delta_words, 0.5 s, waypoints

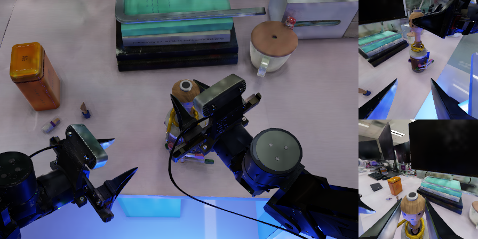R 9 481 308, -60 0 80, 80 0 60, 44. L -106 556 230, 73 34 60, 63 0 -77, 60. Camera 682, -1 88 48, 100 1 0

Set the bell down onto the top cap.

R down 21 tipaway 0 close 7 L right 0 tipaway 0 open 1
